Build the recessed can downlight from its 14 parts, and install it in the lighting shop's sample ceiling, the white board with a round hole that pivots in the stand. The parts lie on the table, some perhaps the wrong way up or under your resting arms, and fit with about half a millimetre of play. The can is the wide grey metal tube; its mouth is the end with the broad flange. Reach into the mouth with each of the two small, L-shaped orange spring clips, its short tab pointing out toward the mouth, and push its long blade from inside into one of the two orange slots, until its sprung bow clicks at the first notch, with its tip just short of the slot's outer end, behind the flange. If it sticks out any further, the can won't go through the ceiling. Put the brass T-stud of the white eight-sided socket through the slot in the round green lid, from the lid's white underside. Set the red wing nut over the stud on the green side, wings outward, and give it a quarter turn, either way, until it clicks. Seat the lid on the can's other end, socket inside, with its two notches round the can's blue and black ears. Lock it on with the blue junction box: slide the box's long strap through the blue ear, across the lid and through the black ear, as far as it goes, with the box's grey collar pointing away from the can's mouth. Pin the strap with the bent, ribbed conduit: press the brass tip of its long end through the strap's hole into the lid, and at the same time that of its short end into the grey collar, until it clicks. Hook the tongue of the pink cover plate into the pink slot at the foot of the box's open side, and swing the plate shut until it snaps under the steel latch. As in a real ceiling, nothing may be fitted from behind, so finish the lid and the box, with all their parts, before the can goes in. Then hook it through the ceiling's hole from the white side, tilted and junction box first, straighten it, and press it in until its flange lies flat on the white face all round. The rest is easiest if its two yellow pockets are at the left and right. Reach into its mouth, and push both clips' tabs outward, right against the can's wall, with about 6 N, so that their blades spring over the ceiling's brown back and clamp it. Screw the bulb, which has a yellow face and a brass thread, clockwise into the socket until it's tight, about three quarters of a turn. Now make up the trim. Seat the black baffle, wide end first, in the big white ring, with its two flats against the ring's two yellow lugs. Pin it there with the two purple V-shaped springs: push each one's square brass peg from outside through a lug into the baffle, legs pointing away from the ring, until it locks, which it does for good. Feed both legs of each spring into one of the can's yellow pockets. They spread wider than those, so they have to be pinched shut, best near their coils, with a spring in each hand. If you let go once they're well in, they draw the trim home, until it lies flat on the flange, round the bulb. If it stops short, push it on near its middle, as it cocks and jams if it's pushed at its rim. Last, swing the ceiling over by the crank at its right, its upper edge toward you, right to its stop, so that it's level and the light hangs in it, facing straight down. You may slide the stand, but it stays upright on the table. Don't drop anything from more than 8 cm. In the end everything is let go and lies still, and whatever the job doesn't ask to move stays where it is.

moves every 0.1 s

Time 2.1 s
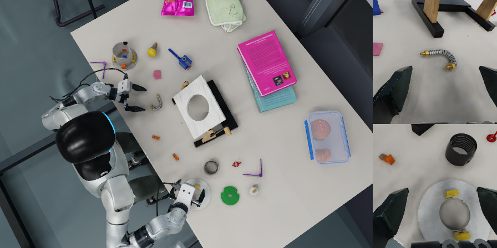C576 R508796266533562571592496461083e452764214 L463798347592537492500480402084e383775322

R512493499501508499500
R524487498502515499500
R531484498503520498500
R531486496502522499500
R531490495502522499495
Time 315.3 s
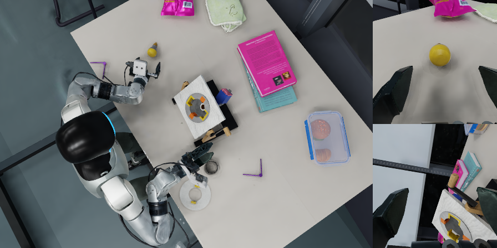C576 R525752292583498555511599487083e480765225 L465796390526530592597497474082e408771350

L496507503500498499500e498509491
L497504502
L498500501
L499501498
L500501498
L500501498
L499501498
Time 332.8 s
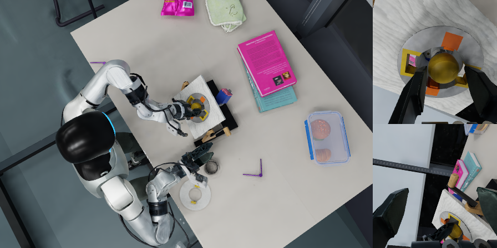C576 R525752292583498555511599487083e480765225 L512772332560574532424540550046e454715340

L503492496472469483500
L502493494472470484500
L502493495472469485500
L502493495472469485500
L502492496472468484500
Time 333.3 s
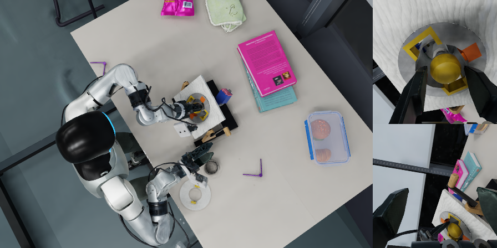C576 R525752292583498555511599487083e480765225 L512772331560573531424565496045e457726343

L501491496481480489500
L500491498491491495500
L503492497497499497500
L504493497498500497500
L504493496498501497500
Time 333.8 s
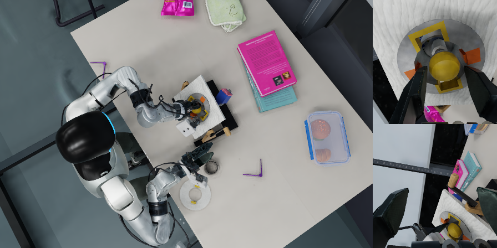C576 R525752292583498555511599487083e480765225 L511772331559574531431567472045e458730343

L504493496499501497500
L503494497
L503495498
L502496498
L502497499
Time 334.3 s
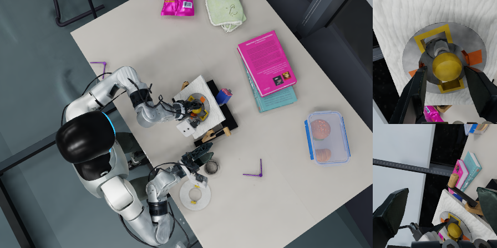C576 R525752292583498555511599487083e480765225 L512770331560574530432568471045e458730342

L501498499
hold
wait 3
L501502501
L502504502
L503506503
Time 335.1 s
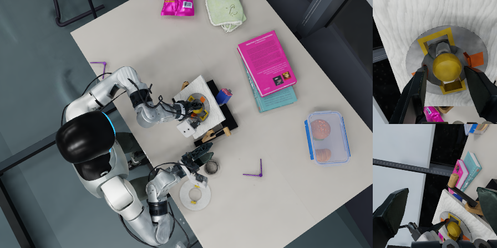C576 R525752292583498555511599487083e480765225 L513770330562573530433569472045e458730342

L502508505
L501506505
L500504503
L500503504501499500487
L500503503501499500487
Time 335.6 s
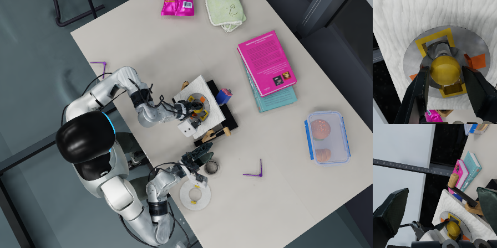C576 R525752292583498555511599487083e480765225 L513771331562573530433569472039e458730343

L499503503501499501493
L499503503500499501494
L499503503500499501494
L499502503509509505504
L499502503518519509500
L499503502524527512500
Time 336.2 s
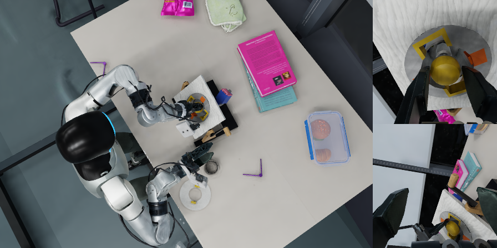C576 R525752292583498555511599487083e480765225 L514771331562573530426567491039e457724342

L499505502525528513500e493466490
L499505503525528513500
L499505503525528513500
L499504503525528513500
L499503504526528513500
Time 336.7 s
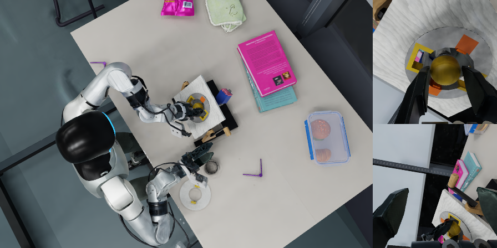C576 R525752292583498555511599487083e480765225 L513772330562573530424545548039e454712337

L499503504526528513500
L499502505526527512500
L500501505525527512500
L500501506525527512500
L501500506526527512500
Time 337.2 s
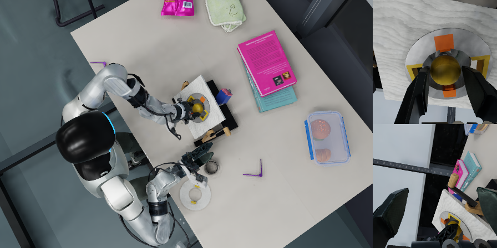C576 R525752292583498555511599487083e480765225 L513772330562573530451506587039e453707332

L501500505526527512500e499497497
L501499505516517508500e499500502
L501498505507507503500
L501498504
L502498504
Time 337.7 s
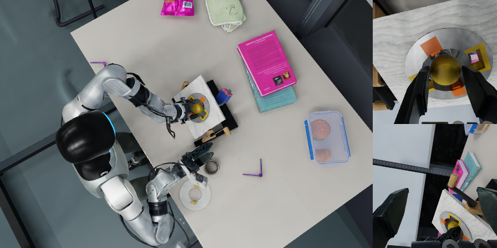C576 R525752292583498555511599487083e480765225 L513773330562573530470486595039e453706332

L502498504
L502498504
L502499504
L501499504
L501499503
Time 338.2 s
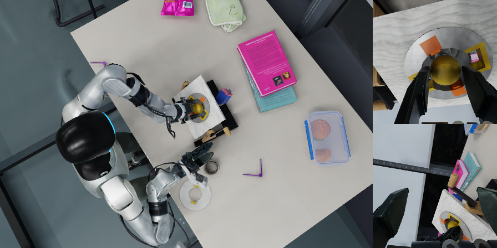C576 R525752292583498555511599487083e480765225 L513772331562573530470486594039e453706332

L501499503
L501499502
L501499502
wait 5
L500500500509509504500
L500500500517519508500
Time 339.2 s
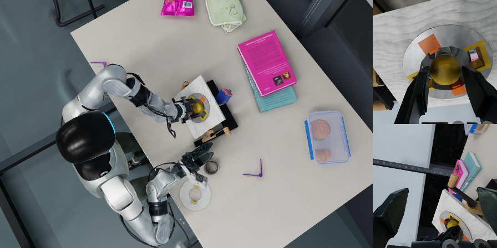C576 R525752292583498555511599487083e480765225 L513772331562572531475482595039e453706331

L499500501523526511500
L499501501524527512500e501500498
L499501501516518508500e500502503
L499500501508509504500
L499500500503503501500
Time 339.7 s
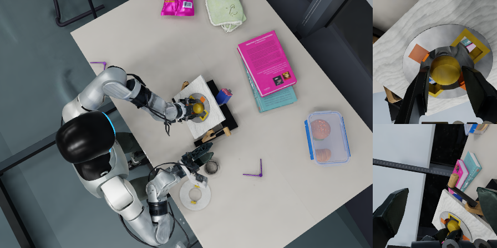C576 R525752292583498555511599487083e480765225 L513772331562572530503460591039e453705329

hold
hold
hold
L500500500509510505500
L500500500517519509500
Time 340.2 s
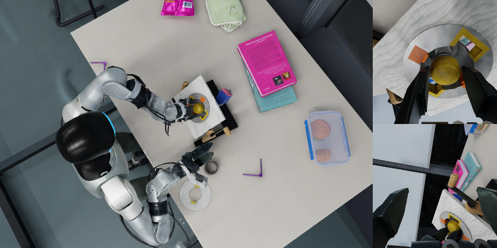C576 R525752292583498555511599487083e480765225 L513772331562572530510454588039e453705329

L499500501522525511500
L499501501523527511500e502501497
L499501501516518508500e501502501
L500500500508509504500
L499501499503503502500
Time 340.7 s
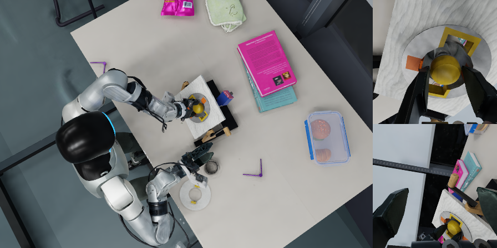C576 R525752292583498555511599487083e480765225 L513772332562572530537439570039e454705327

hold
hold
L499501499508509505500
L499501499514516508500
L499501500512513507500
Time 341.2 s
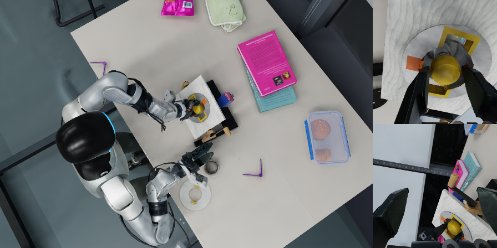C576 R525752292583498555511599487083e480765225 L513772331562572530547435559039e454705325

L499501500506507503500e501501501
Le500502504
hold
hold
hold
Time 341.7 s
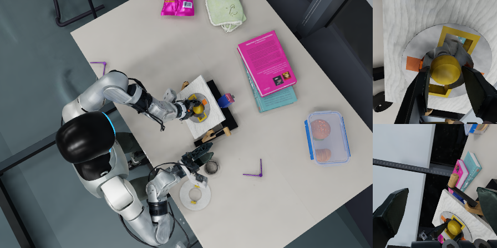C576 R525752292583498555511599487083e480765225 L513772331562572530550433555039e454705326

R500501503494498496500 L499501500500500501514
R499501505488496491500 L499501500500500501507
R499503508484494487500 L492494497
R498504508484494487500 L486487494
R498507508483493488500 L481483492e485486504
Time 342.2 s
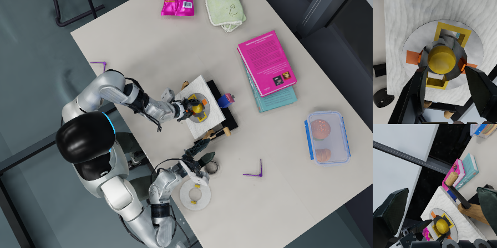C576 R524753294579498561526592470083e482760223 L511768330564571530550432554046e452702325

R497508508483493488500 L480484491e484487505
R497511507482492489500e499490494 L486491494
R497513507482492489500e499491494 L492498496
R498513505482492489500 L496502499
R498513505482492489500 L497502500
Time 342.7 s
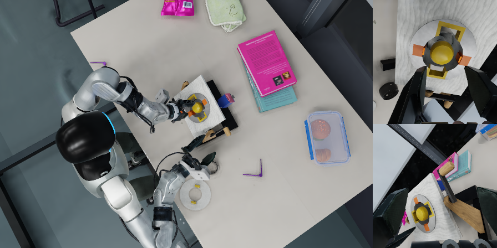C576 R523759297571503570545575451083e482754220 L507765328563572530551433554046e448699326

R498517503482492491500 L498501500
R498520502481492492500 L498501500
R499521500481492492500
R499522498481492493500
R499524496481492494500
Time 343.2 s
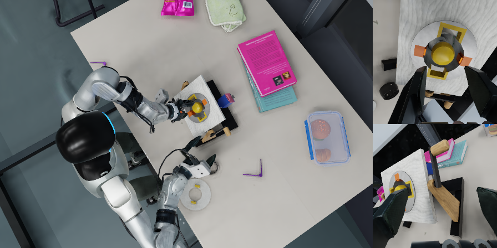C576 R521768297563517576559553439083e483747219 L507765328562572530551433555046e448699327

R500525494480492495500
R500526492480492496500
R501526489480492496500
R501527486480493497500
R502528484479493498500
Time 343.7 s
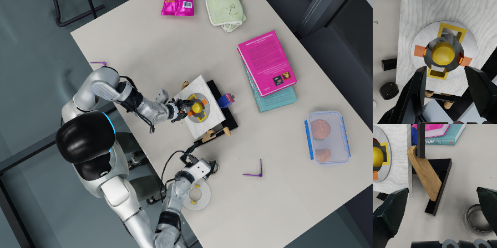C576 R521779292554537575570530435083e484741218 L507765328562572530551433555046e448699327

R503528481479494499500
R503528478478494499500
R503525476480495500500
R503521477482496500500
R504517480485497500500
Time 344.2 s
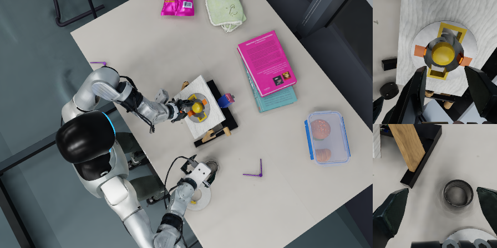C576 R520790284547558566576511436083e484736218 L507765328562572530551434555046e448699327

R504513483488498500500
R505510485491499501500
R505507487493500501500
R505505489494500500500
R504505489494500500500
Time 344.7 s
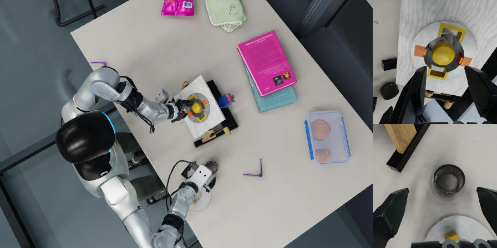C576 R521794279544566560578505438083e484734219 L507765328562572530551434555046e448699327

R505504490494500499500
R505504490494500499500
R505503491495501500500
R505502493497501500500
R504500495
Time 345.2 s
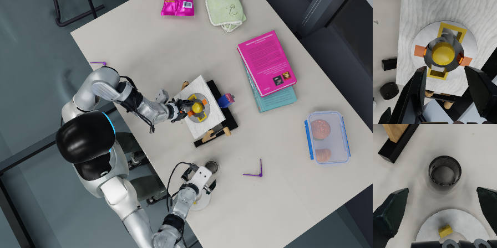C576 R521796276543570557579501439083e484733219 L507765328562572530551434555046e448699327

R504499497
R504499497
R504499498
R504499498
R504499498
R503499499
R502499500
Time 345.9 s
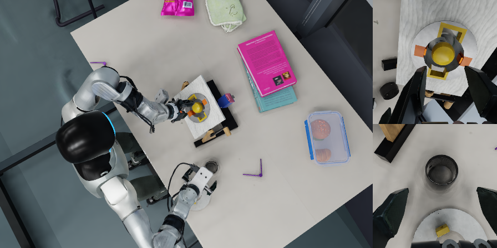C576 R521796275544570556578500438083e484734219 L507765328562572530551434555046e448699327

hold
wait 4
R504506505
R508511509
R508512508
R507512504498500499486
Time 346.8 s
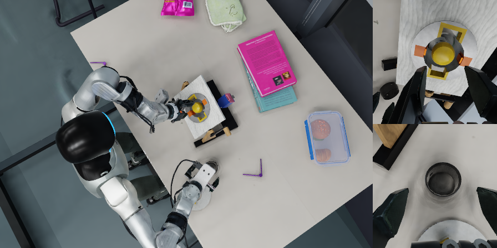C576 R524798279544570557578502438080e486739220 L507765328562572530551434555046e448699327

R505511503498500499486
R505510504499500499492
R504509503
R503508503
R502505502
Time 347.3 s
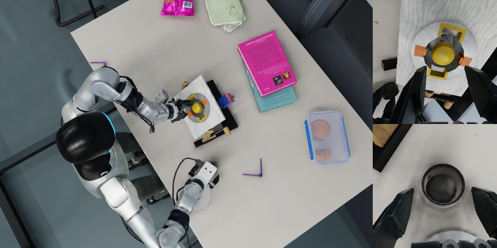C576 R526802281544570556578501438070e487743221 L507765328562572530551434555046e448699327

R502505503
R502506504
R502505504
R501503502
hold
